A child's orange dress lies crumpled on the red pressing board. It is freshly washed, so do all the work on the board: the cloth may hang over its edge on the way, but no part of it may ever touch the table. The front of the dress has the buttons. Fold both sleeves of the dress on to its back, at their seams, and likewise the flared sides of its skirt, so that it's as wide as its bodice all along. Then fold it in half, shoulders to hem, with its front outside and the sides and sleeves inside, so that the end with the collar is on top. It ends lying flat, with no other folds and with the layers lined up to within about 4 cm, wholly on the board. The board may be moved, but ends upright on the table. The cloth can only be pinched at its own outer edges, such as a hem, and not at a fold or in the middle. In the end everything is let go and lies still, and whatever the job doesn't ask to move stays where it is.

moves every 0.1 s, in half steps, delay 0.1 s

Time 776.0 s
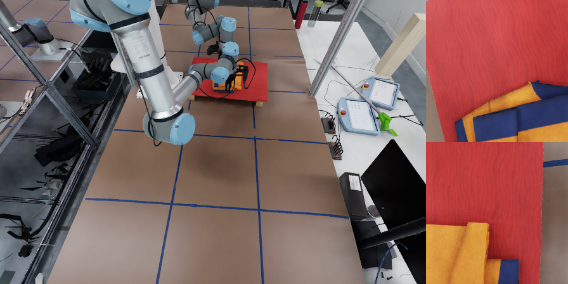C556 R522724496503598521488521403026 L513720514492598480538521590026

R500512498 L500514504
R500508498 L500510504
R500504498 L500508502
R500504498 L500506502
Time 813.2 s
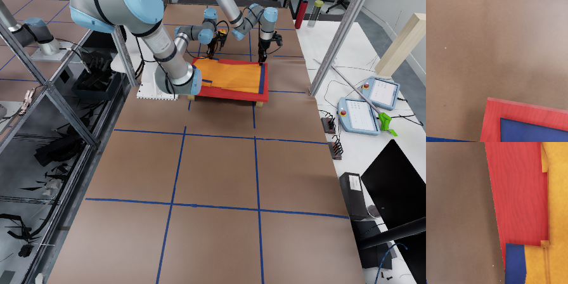C556 R498724581502598521471520406025 L578724562500600500505500400023

R500504498500500500475 L499506504500500500477
R500502498500500500488 L499504504500500500488
R500502498500500500488 L500504502500500500488
R500502500500500500488 L500502502500500500488
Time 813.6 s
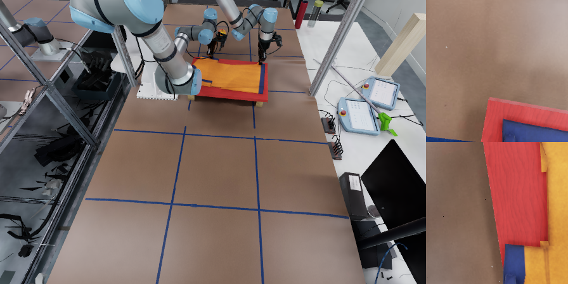C556 R498724581502598521471520406011 L578725562500600500506500400011

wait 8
R500492496 L500490496
R499482494502500500490 L499482494504500500490
R498462486506500497490 L499460488510500499490
R498442480509500495490 L498442480514500498490
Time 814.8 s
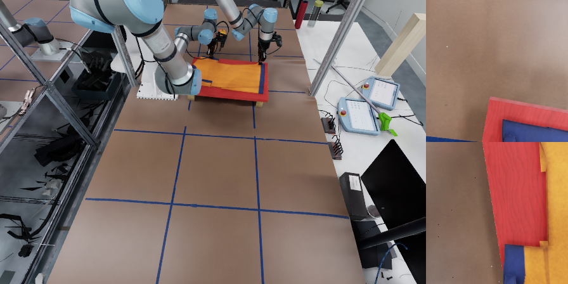C556 R497724580502598521471520406011 L578724562500600501506501400011

R496428466515500494490 L496430464522500495490
R494422450519500494490 L494424450528500495490
R492432433524500495490 L490434433533500494490
R488444419526500495490 L484448417537500493490
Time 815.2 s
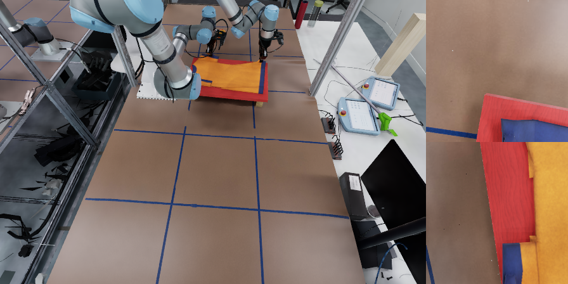C556 R497717577504597526472526408011 L578717559501600509506509401011

R487466415526500495490 L483470411537500493490
R487486413524500495490 L483490409535500494490
R489498429520500496490 L487502425528500495490
R493504442514500498490 L489508441520500496490
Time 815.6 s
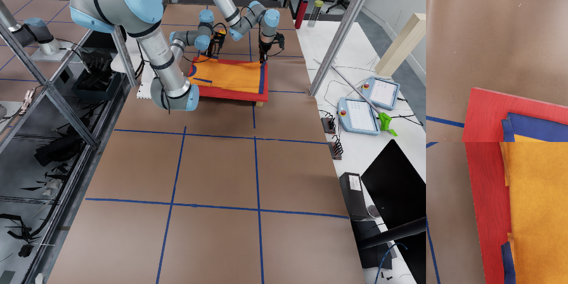C556 R495713567506593535473535411011 L576713549504597524506524403011

R496504464510502499490 L493508461512500499490
R497500478 L495508478506500499490
R499498490 L497506490
R501496496 L498504496
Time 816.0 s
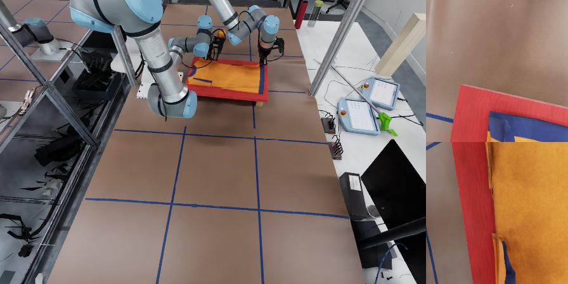C556 R494714561507592540473540412011 L575714543505595530507529405011

R502496498 L498504500
R502496500
R502496500
R502496502
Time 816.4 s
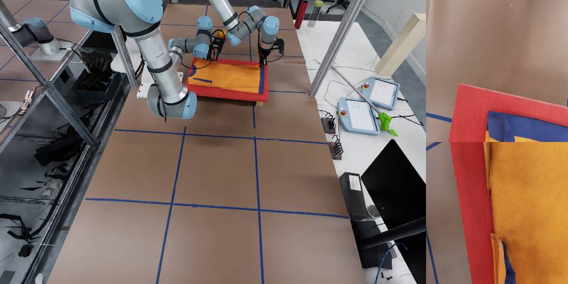C556 R494714561507591540472540413011 L575714543505595530507530405011

hold
hold
hold
hold
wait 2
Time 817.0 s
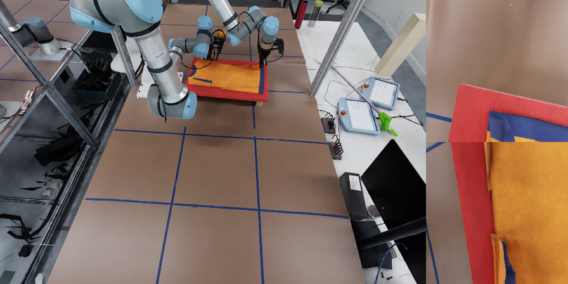C556 R494714561507591540472541413011 L575714543505595530507530405011

hold
hold
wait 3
R500502496500498500521 L500498498500500500522
R498500496500498500521 L500498496500500500522
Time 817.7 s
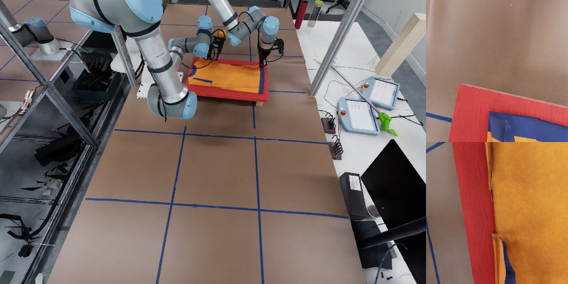C556 R494713561507591540472541413011 L575714543505595530507530405011

R497498490498500500521 L499496490500500500522
R498496484498500502521 L498496484498498500522
R494484468493504505519 L496482466490492501518
R492470455487508510505 L492470451482486502500
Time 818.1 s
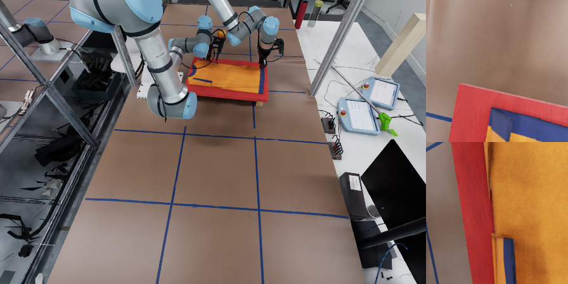C556 R494713560506592540472540412032 L575714543505595530507529405033

R492464449483510512500 L491462445476482503500
R491458447481512512500 L493454444472480501500
R493468459485510510500 L497462460478484501500
R495474472491506507500 L499472472486490500500
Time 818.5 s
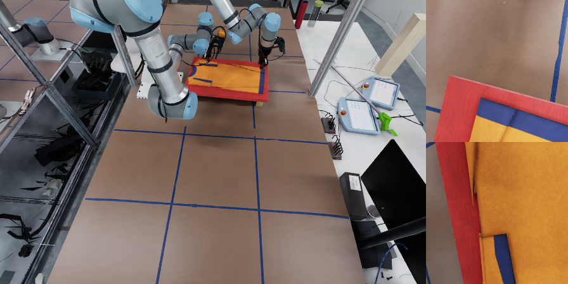C556 R493709554503594533467532411033 L573710536502598521514520403033

R498484486495504505500 L500482484492494499500
R499490494 L503488490
R500494498 L503492494
R500494500 L503494496
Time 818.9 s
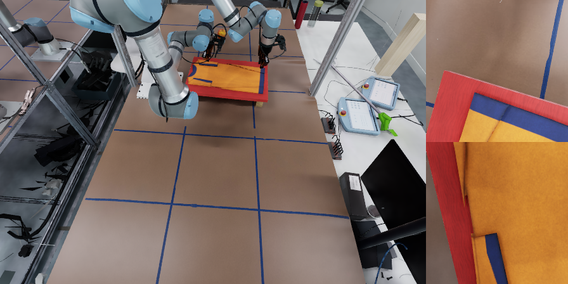C556 R493708552502595530465529411033 L573709534501598518516517403033

R500496500 L504494498
L502496500
hold
hold
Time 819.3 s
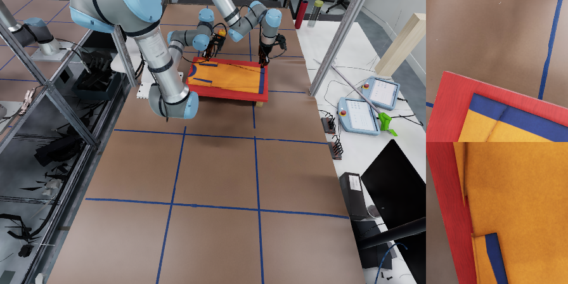C556 R493707552502595530465529411033 L573708534502598517517517403033

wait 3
L523496519499494510500
L545490539498486520500
L568486558498480531500
L582484573498474536500
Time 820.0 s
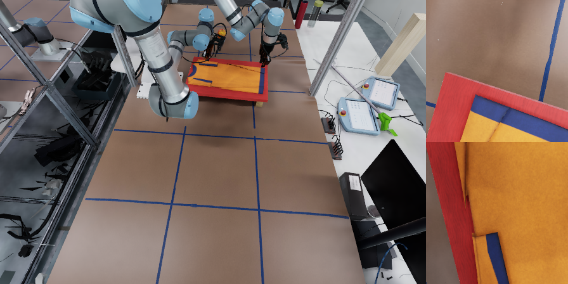C556 R493707552502595531465529411033 L576707536496599517519517403033

L588482578499472538500
L590480579499470540500
L594492541495480527500
L595506498492490515500
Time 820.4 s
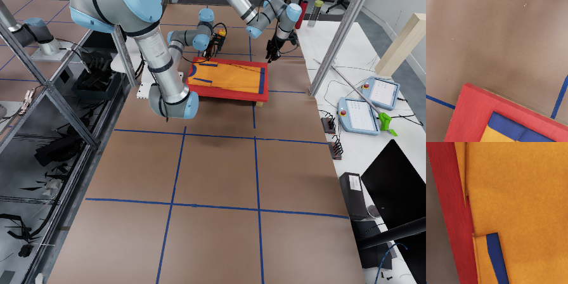C556 R493707552502595531465529411033 L586705544481597515526520405033

L588510463486502502500
L579510442481512492500
L565504436478516487500
L553496437478520485500
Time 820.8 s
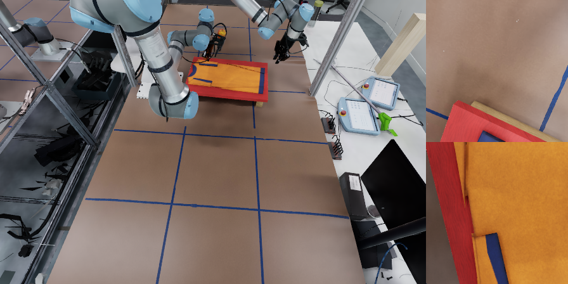C556 R493707552502595530465529411033 L597706541478597510526516405033

L543490438476520483500
L539486437476520483500
L531482442478520483500
L526480446478520485500
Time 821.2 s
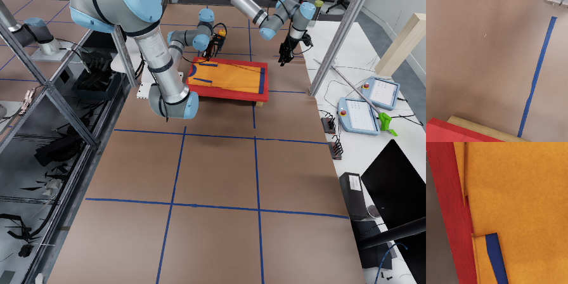C556 R493707552502595530465529411033 L603705533486599502518504402033

L513478458480518486500
L502476469482516488500
L492476485487512490500
L483476496489508491500
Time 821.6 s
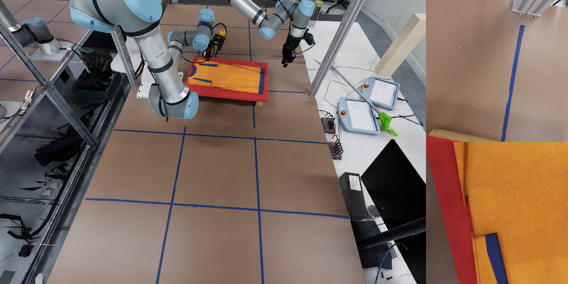C556 R493707552502595530465529411033 L605702526492599494511495401033

L482480504493506495500
L483486508496504497500
L487492508
L493496507
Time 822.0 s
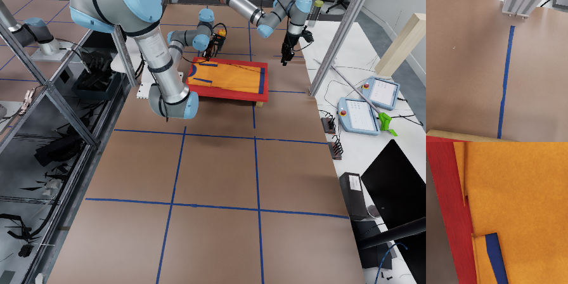C556 R493707552502595530465529411033 L603699526494599490507491401033

L495500507
L499502506
L499502506
L500502504
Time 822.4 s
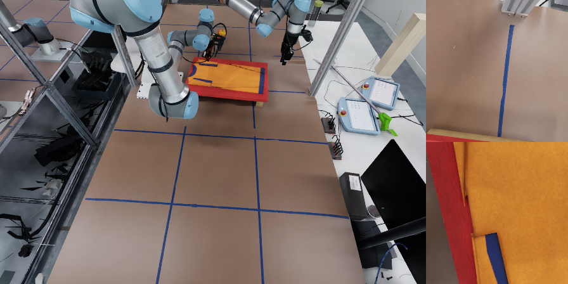C556 R493707552502595530465529411033 L602699526494599490507490401033

hold
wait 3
R498500498500502500500 L488502503500496500500
R496500497500506500500 L478502505
R489502489498512500500 L447506513502488500500
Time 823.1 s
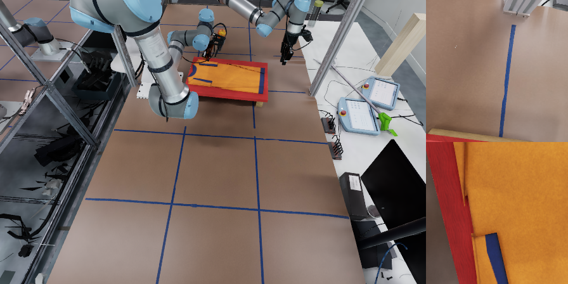C556 R493707552502595530465529411033 L602699527494599490507490401033

R482504484496520502500 L420510520502482500500
R473506475493530505500 L379518529504472500500
R466508468491538507500 L346520539504464500500
R461510463491544507500 L321522548504458501500
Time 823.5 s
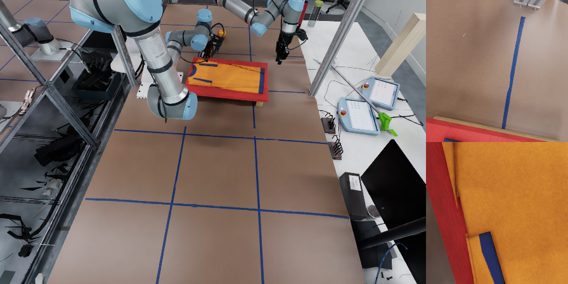C556 R490708550504596528456527414033 L592700530496599491516491402033

R457510459489548507500 L301524553504454501500
R454512457489550507500 L291524556504452501500
R454512457489550509500 L286524559504450501500
R452512458489552509500 L284524559506450499500
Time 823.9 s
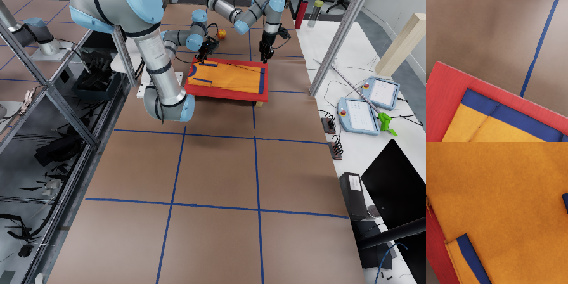C556 R485709545506597523439521424033 L569703536497600492535493407033

R452510458489552509500 L284524559506450499500
R452510456487552510500 L284524559506450499500
R452510456487552510500 L284524561506450501500
R452512456487552510500 L286524561504450501500
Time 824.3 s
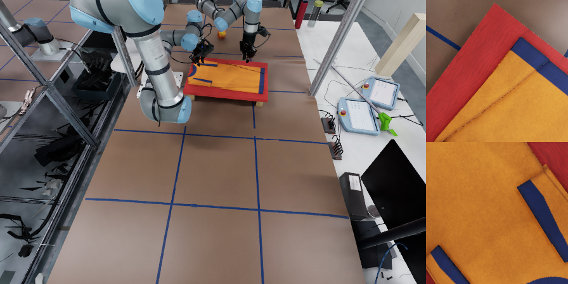C556 R479711540506598517423515438033 L544706544499600494554496416033

R452512456487552510500 L286524561504450501500
R452512456489552509500 L286522561504450500500
R452512456489552507500 L286522559504450500500
R452510456489552507500 L286522559506450499500
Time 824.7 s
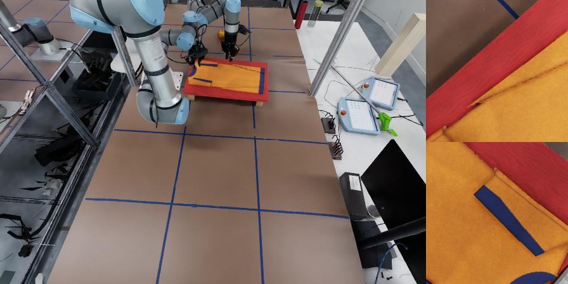C556 R473712535505599511411509456033 L518709551499600496571497429033

R452510458487552508500 L286522559506450501500
R452510458487552510500 L290522558504450501500
R452510458487552510500 L292522558504452501500
R457510461489546507500 L313518553504456500500
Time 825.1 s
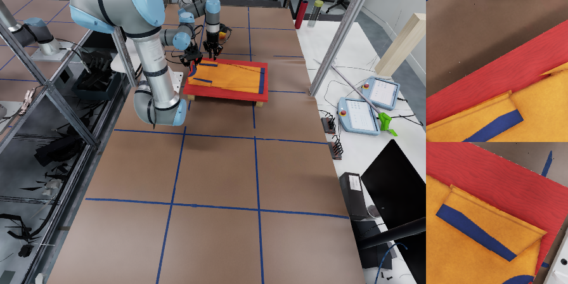C556 R468713531503600506404505474033 L496712557500600498582499443033

R462510466491542507500 L333516547504462500500
R471508473493532505500 L369510536502470500500
R477506479495524505500 L401508528502478500500
R484502486496516502500 L436504518502486500500
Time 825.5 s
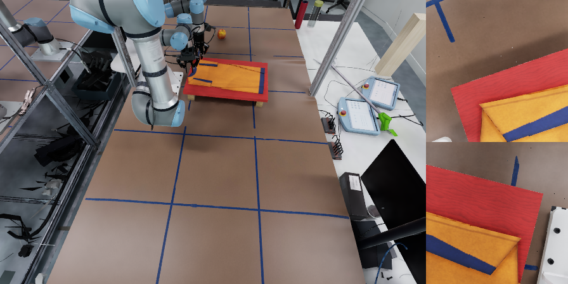C556 R463714526501600501400501492033 L474714563500600500591500459033

R491502491498510502500 L461502509500492500500
R495500495 L478500505
L488500501
L492498499
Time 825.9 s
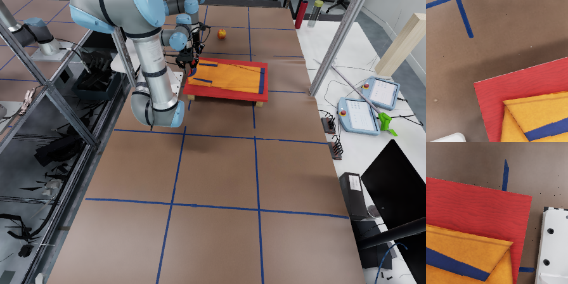C556 R462715525500600500400500496033 L470715565500600500593500462033

L494498499
L496498499
hold
hold
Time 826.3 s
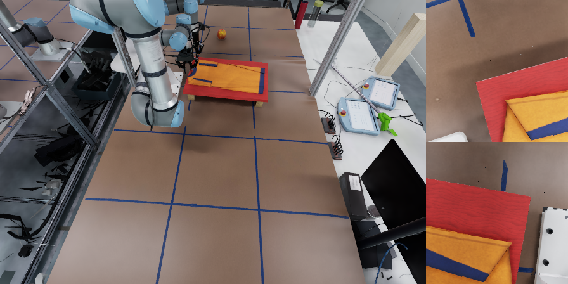C556 R462715525500600500400500497033 L469715565500600500593500462033

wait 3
R500508500500496500500 L502510500500504500500
R500518500500494500500 L504520500500508500500
R500536500500488500500 L504538500500514500500
R498552500500484500500 L506554501502518500500
R498556500500486500500 L506558501502516500500
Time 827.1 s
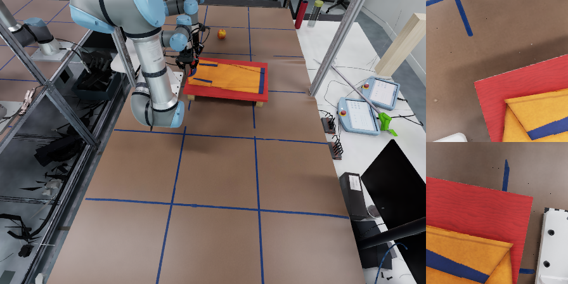C556 R462717525500600500400500494033 L469717564500600499591499459033

R498556500500490500500 L504558501502514500500
R498544500500494500500 L502546502500508500500
R498534500 L500534502
R498522500500498500467 L500522502500502500467
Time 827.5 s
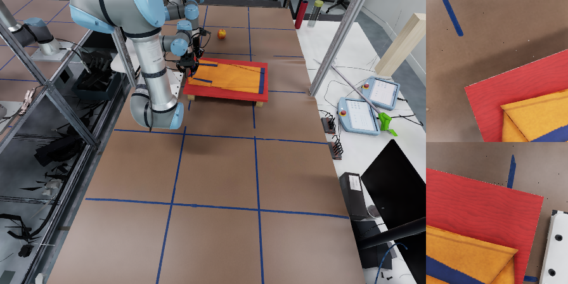C556 R462723525500600500401500490033 L470723565500600500589499454033

R498514502500498500467 L500514502500502500467
R498508502500498500467 L500508502500502500467
R498506502 L500506500
R498504500500500500475 L500504500502500500476
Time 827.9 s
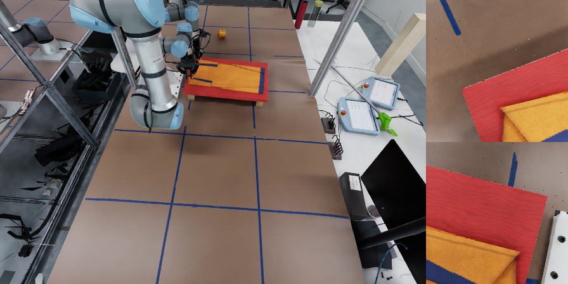C556 R462724525500600500401500489011 L470725565500600499589499453012

R498502500500500500488 L500502500502500500488
R498502500500500500488 L500502500502500500488
R498502500500500500488 L500500500500500500488
hold
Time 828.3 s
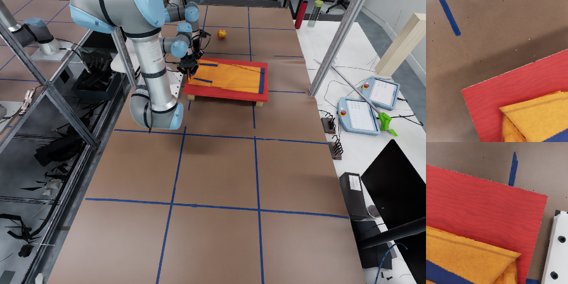C556 R462724525500600500401500489011 L470725565500600500588500453012

hold
hold
hold
hold
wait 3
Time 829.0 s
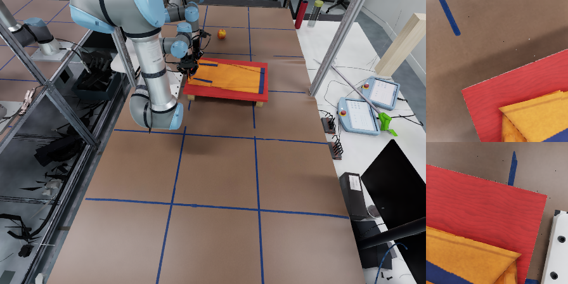C556 R462725525500600500401500489011 L470725565500600500588499453012

R504490500 L504490500
R508480499 L508480499
R516452496500502500490 L518452496500498500490
R526426497500504500490 L526426495500496500490
R540394495500506500490 L541396491500494500490
R553372491500508500490 L553372489500492500490
